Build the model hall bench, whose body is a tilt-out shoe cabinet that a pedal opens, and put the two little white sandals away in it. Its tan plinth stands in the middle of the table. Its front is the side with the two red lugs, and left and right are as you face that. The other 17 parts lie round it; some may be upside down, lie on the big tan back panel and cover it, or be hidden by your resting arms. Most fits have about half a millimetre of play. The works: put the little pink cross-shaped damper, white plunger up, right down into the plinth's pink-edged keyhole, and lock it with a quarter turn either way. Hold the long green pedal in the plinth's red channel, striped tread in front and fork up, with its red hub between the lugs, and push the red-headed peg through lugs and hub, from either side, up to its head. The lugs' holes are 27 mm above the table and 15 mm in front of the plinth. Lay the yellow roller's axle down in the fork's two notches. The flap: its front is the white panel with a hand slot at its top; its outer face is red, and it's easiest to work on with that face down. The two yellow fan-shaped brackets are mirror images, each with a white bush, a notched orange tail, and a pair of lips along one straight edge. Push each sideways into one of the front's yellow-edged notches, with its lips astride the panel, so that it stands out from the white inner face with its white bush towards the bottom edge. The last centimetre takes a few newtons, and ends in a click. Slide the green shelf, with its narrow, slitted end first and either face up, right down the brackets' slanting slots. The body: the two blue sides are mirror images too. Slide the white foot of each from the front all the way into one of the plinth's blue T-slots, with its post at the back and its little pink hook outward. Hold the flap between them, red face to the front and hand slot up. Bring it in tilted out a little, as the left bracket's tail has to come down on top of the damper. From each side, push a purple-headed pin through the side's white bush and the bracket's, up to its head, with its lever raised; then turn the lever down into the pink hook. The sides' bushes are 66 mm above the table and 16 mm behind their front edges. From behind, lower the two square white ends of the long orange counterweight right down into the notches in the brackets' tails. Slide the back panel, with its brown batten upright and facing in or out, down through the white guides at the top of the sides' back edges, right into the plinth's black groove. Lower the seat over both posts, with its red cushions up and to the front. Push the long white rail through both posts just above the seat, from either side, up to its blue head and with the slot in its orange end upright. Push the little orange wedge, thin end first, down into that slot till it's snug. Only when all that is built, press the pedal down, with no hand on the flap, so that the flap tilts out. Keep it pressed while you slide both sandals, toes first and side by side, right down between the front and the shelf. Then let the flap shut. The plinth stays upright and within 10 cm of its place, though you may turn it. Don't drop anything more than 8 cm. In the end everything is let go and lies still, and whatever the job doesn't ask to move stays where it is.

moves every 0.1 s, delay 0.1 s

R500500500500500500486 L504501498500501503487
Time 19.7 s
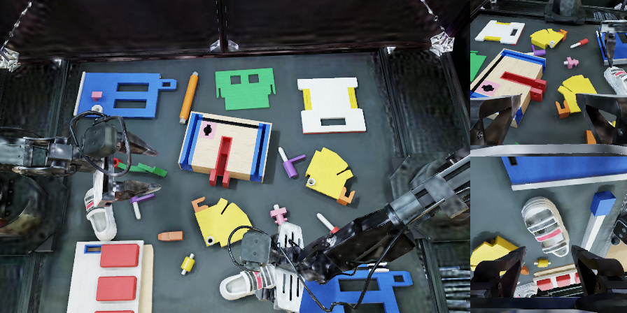C567 R508693267446584494487484402062 L461668314585551508488505599061

R500500499500500500486 L508502496500502506486
R500500499500500500492 L518501493500503513492
L525501490500504518500
L529502487500505523500
L531503486500506525500
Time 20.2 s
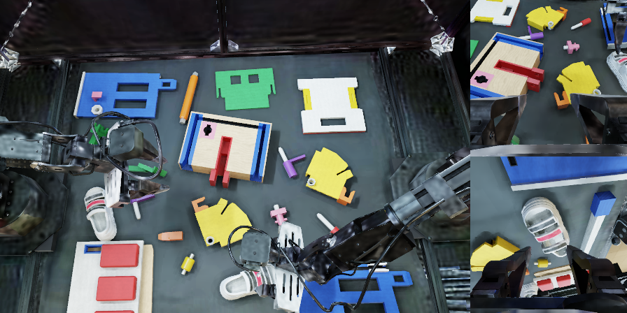C567 R508693267446584494486484402048 L466672313573568506489503599048

L531504486500505525500
L530503486501505524500
L529501486501505523500
L529500487501505522500
L528500487500505520500
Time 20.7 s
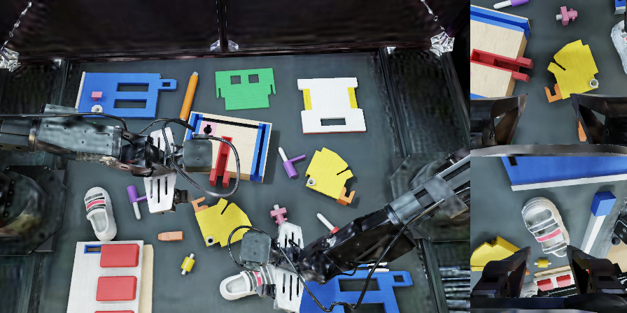C567 R508693267446584494486484402048 L476677309543590502494501600048

L527499487500505519500
L526498487500504518500
L525497487501504517500
L522496488500504514500
L520495489500504511500
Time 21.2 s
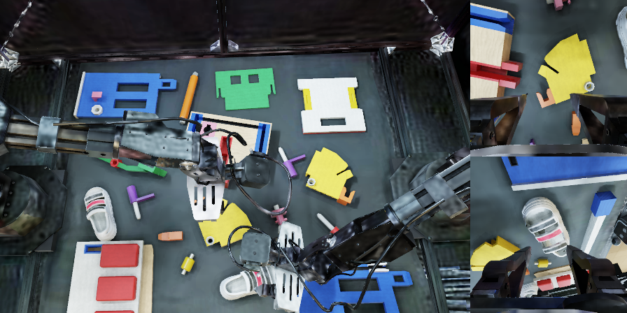C567 R508693268446584494486484402048 L487682305508600500498500600048

L515492492500503507500
L511490493500503503500
R499492500 L507489495
R498485499 L505488496
R507474503501499500500 L503488497
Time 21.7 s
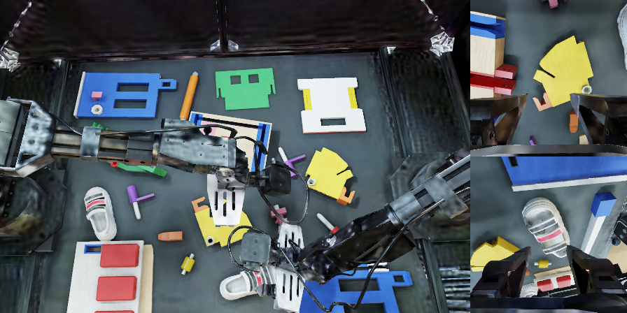C567 R509693268446584494486485402048 L491684304495600500500500600048

R517467505502497499500 L504487497500501497500
R535466514505495496500 L504487497500500497500
R551472523508493493500 L504487498500501497500
R559480534509493490500 L505487498500501497500
R560487541509495489500 L505486497500501496500
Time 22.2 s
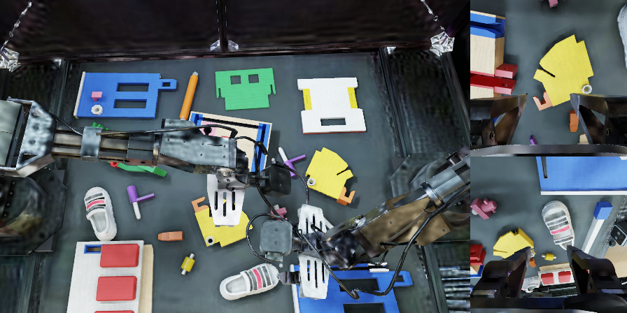C567 R521681274451587498493494400048 L491684304495600500501500600048

R556494545507498488500 L504488497500501497500
R550498546506500488500 L504488497499501497500
R548501549505503487500 L504487498500501497500
R548503553505506485500 L504487497500501496500
R545506556502510483500 L505488497500501496500
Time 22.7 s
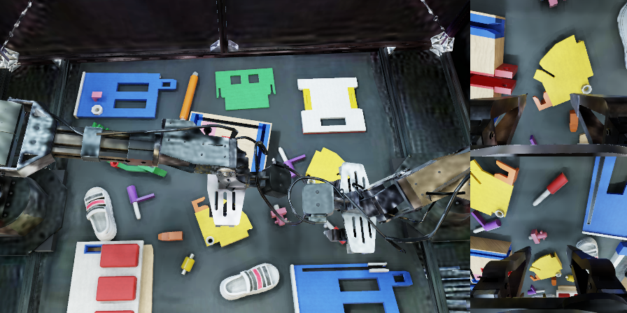C567 R542677294466594507497506400048 L491684304495600500501500600048

R542507556500513481500 L504488498500500497500
R531506553498516480500 L504487497500501497500
R520505549496517480500 L503487497500501497500
R502504537494513482500 L504487498500501497500
R489504529492509483500 L504487497500501496500
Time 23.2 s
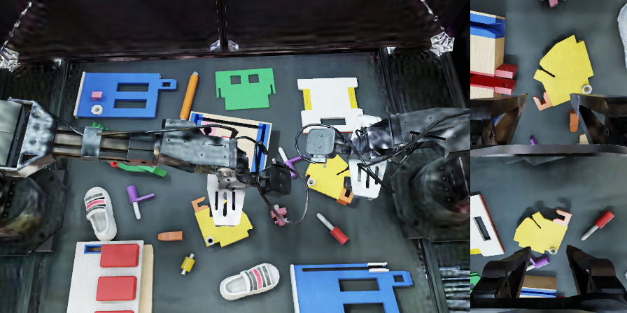C567 R555679318495599510480509402048 L491684304495600500501500600048

R485504516493504488500 L504487497499501496500
R485503509495501492500 L504487497500501496500
R491502502497499496500 L504486497500501497500
R497501498498499498500 L503487497500501497500
R499501498 L503488497500501497500
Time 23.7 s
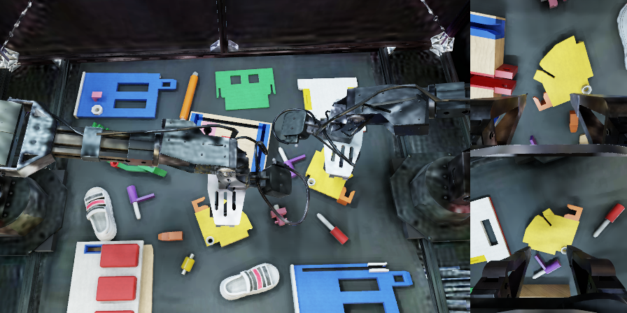C567 R551680324509599504477506403048 L491684304495600500501500600048

L504487498500500497500
L504487497500501497500
L504488497500501497500
L504487497500501496500
L504486497499501496500
L504487497499501496500
L504487497500501497500
L503487497500501497500
